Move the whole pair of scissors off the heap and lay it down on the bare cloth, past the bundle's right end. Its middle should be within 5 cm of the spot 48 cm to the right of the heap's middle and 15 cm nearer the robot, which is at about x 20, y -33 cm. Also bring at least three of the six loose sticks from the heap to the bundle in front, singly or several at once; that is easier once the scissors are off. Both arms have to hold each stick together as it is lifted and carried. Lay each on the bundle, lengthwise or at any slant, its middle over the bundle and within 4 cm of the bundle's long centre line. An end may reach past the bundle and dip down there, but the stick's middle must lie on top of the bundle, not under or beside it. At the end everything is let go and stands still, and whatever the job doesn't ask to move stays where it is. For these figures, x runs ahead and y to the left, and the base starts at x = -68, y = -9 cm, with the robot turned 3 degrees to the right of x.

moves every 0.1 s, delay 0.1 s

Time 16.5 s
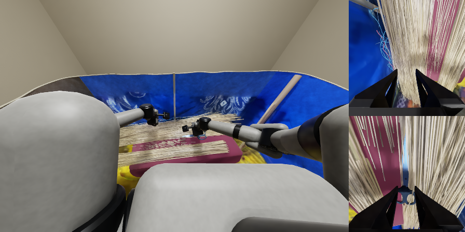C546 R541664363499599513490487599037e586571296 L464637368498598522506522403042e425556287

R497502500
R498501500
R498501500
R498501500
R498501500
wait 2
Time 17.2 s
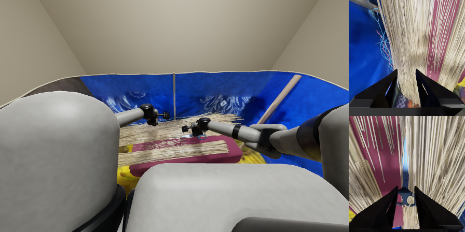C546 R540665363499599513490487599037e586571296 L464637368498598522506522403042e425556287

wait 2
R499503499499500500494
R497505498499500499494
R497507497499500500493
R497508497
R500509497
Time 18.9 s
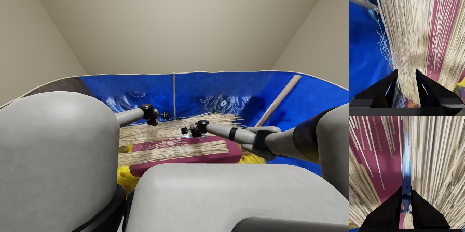C546 R539671363499599512490488599018e583574295 L464637368498598522506522403042e425556287

R500500500500500500494
R500500500500500500504
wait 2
R500494499
R500488498
R499490498
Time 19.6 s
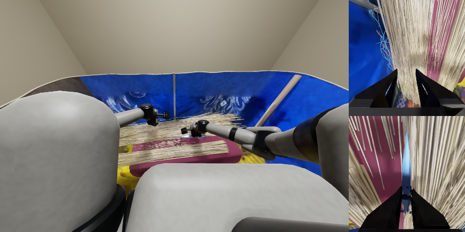C546 R538670362498599512490488599018e583574295 L464637368498598522506522403042e425556287

R505495500
R506499500
R505500499
R503499499
R503499499
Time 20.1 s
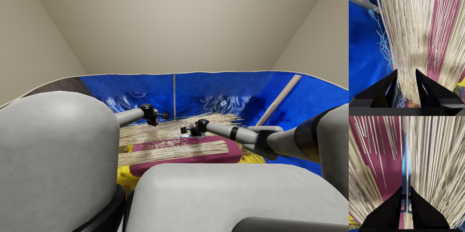C546 R538668362498599513490487599018e584573295 L464637368498598522506522403042e425556287

R502499500
hold
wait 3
R500505501500500500490 L491509496499499499500
R500510501 L481517491498498499500
R500510501 L472525487497497500493
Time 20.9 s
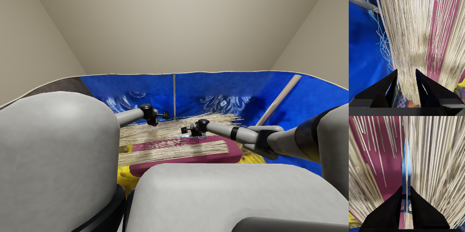C546 R540669362499599512491488599018e584573295 L463638368499598521506521402042e425557286

R495504502 L469527485496497500493
R494502502 L472524487497498500500
R496501502501499501514 L472523488497498500500
R497501501501499500509 L472525487497497500500
R497501501501500500506 L473524487497497500500
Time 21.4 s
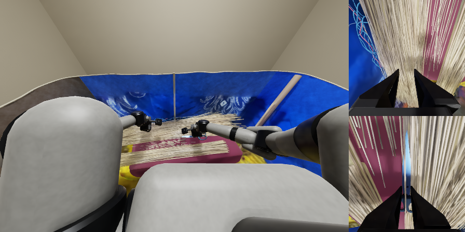C546 R540670362499599511491489599019e583574295 L451649362498599517509517402034e422559282

R497501501 L474525486497498499495
R498501500 L475523488497498499495
R500500500 L477521489498498500500
L485514492498498500500
R501497500 L492513495
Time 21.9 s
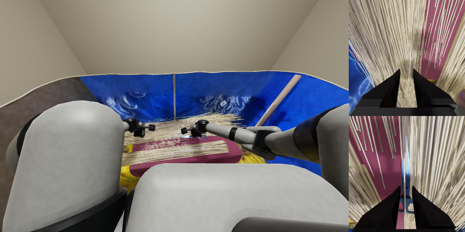C546 R539670362499599512490488599026e583574295 L438661356498599512513512402029e421562279

R501495500 L494514498
R500494500 L498515499
R502495500 L501511499
R504498500 L501507499
R503498500 L500506499
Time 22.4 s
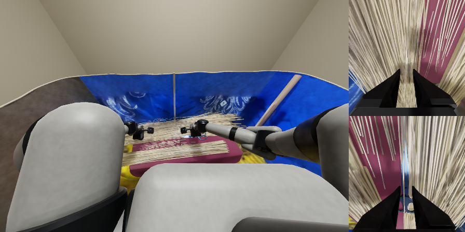C546 R538669363498599513490487599026e583574295 L436666354498599510514510402029e422565278

R502499499 L500507498
R502499499 L501508497
R502499499 L501507497
R502499499 L500506498
R502499499 L500503499
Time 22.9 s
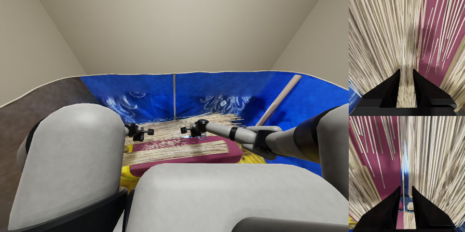C546 R538669363499599513490487599026e583573295 L436669353498599510514510402029e422566278

hold
hold
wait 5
R500500498500500500495 L501502498497500499495
R500500497500500500495 L502503495495500499495
R501500497500500500492 L502503493494500499492
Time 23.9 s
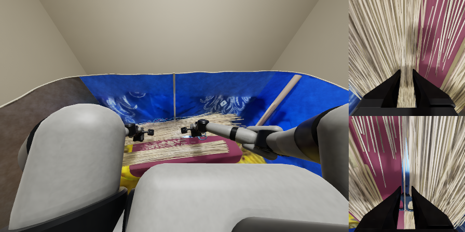C546 R539668362499599512490488599023e584573295 L436670353498599510514511402027e422567278

R501503499500500500492 L501504494496500500492
R501506500500500500493 L500505495498500500492
R500506500500500500495 L500505495498500500493
R499503500500499501495 L500505495498500500494
R496501500500499501495 L500505494498500500495
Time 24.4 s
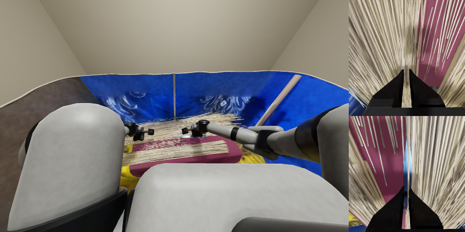C546 R541669361500599511491489599008e584573295 L436670353499600507514507401012e423567279

R497501501 L500504493498499499495
R498501501 L500504493498499499495
R498501501 L500504494
R498501501 L501504494
R498501500 L500504494
R498501500 L500504494498500500506
R498501500 L501504495
R498501500 L500504495
L500504494
L500504494
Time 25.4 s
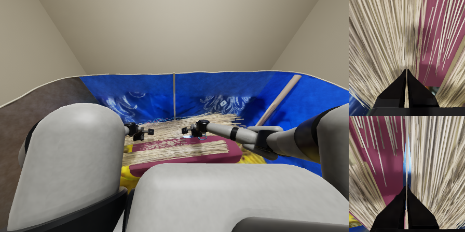C546 R540669362500599511491489599002e584573295 L436670353499600507514507401003e423567279

L500503495
L500504495
L500504495
R499495500 L500497497
R500488500 L500491499
R499483511501498500500 L500487505499499500500
R497484519500497500500 L499485514501497500500
R498488519 L498486516502497501500
R498491518501498500500 L499490516502498501500
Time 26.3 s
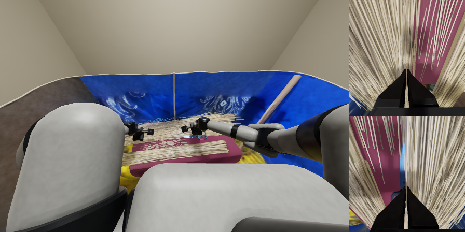C546 R539666365499599511488489599002e584571297 L436669352499600503515503401002e423566279

R497495516 L499493514
R497496515501498500500 L500494514502498500500
R497495514 L499494513
R498495512500498501500 L500493513
R498495508 L500493511
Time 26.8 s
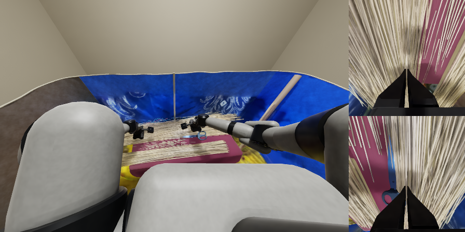C546 R539665371499599511485488598002e580571299 L435668354499600503518503402002e424566281

R499498506 L500496510
R498502505 L499499510
R498504504 L499500509
R499503503 L499498509
R500502501 L500497508
